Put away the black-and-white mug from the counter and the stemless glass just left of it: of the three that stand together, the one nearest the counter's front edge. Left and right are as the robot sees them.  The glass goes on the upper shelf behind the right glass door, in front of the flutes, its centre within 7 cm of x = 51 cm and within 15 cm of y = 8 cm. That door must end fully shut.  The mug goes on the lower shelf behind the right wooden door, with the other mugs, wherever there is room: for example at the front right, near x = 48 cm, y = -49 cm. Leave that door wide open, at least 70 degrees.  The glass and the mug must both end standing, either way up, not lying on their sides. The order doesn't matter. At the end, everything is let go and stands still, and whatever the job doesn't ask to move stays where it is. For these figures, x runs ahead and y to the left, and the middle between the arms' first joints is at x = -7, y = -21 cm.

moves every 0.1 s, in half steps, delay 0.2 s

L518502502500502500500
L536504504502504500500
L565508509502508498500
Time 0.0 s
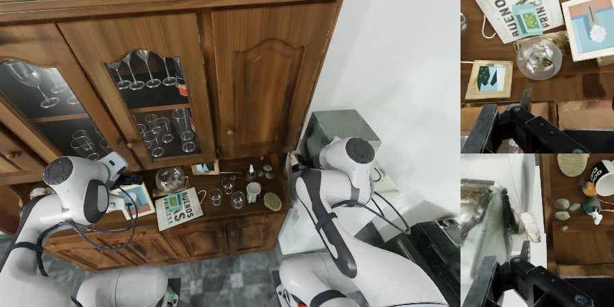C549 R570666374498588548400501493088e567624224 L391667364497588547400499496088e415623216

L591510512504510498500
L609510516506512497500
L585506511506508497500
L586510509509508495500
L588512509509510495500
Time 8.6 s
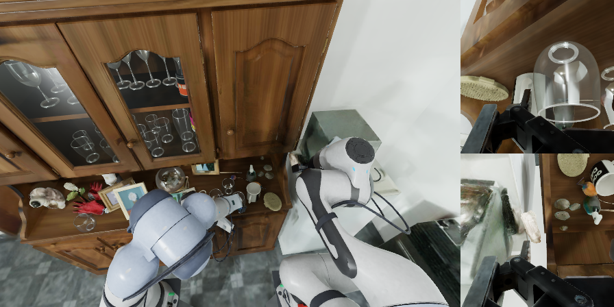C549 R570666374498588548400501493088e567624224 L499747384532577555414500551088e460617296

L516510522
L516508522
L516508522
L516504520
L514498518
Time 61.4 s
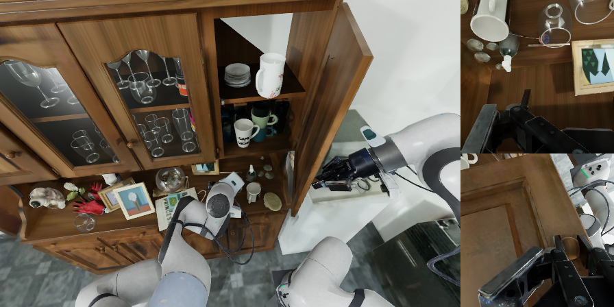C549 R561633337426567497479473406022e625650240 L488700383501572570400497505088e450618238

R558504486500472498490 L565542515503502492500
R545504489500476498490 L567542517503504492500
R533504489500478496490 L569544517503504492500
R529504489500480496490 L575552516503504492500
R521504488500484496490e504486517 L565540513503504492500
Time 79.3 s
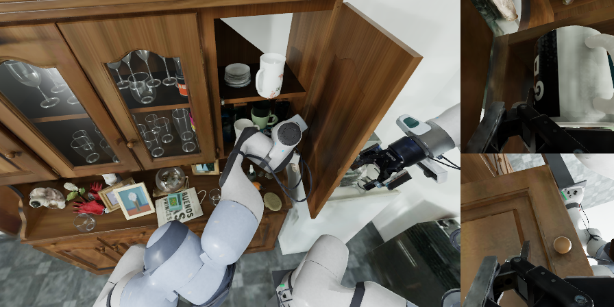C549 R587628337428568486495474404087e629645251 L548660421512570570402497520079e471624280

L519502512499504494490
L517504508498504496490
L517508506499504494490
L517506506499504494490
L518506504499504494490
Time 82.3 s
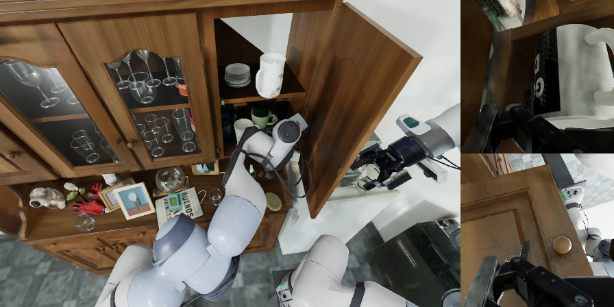C549 R587628337428568486495474404087e629645251 L551663425514570570402498522088e473626284

L480458460
L475444437
L469438416
L460442405494496501500
L456452407492496501500
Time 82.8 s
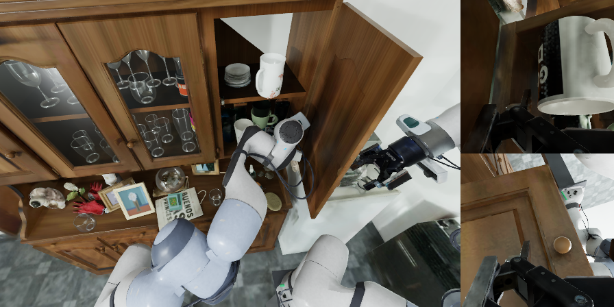C549 R587628337428568486495474404087e629645251 L552654419515568572403497523088e472625278

L449462414490496501500
L450480438490494501500
L452498459490494499500
L456512477490494501500
L457518487492492501500
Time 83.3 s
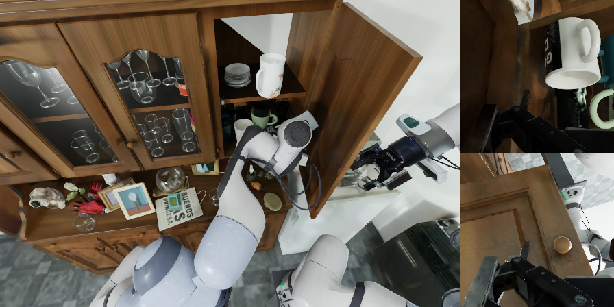C549 R587628337428568486495474404087e629645251 L551645408516568572403497524088e468621270

L461518490492492501500
L463516490492494501500
L465514488492494501500
L465514488492494501500
L465514488492494501500
L465514488492494501500
L465514488492494501500
L469512489494496499500
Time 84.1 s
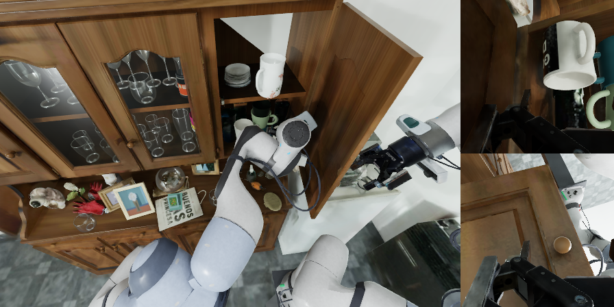C549 R587628337428568486495474404087e629645251 L550646408515568571403497523088e467620269

L479506492
L486502495
L494498499
L498498502
L498496504
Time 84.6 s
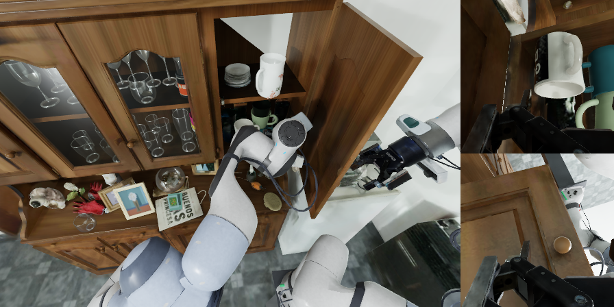C549 R587628337428568486495474404087e629645251 L546648406514571569402499522088e464617268

L500496504
L500496504
L500496504
L500496504
L500496504
L500496504
L500496504
L502496502
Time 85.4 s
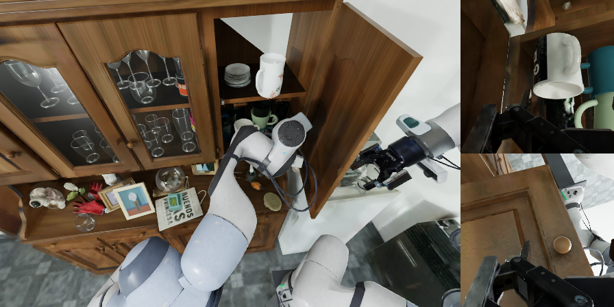C549 R587628337428568486495474404087e629645251 L546648406514571569402498521088e464617268

L502496502
hold
hold
hold
hold
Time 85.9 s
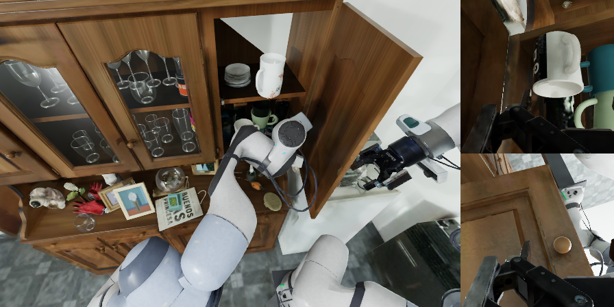C549 R587628337428568486495474404087e629645251 L546647406514570570402498521088e464617268

hold
hold
hold
hold
hold
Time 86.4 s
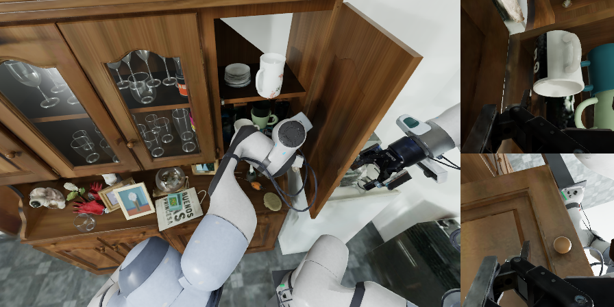C549 R587628337428568486495474404087e629645251 L546647406514570570402498521088e464617268

hold
hold
hold
hold
hold
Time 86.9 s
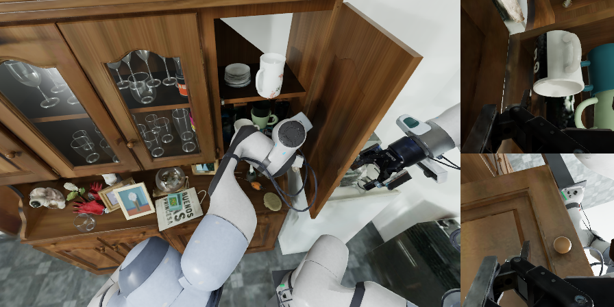C549 R587628337428568486495474404087e629645251 L546647406514570570402498521088e464617268

done
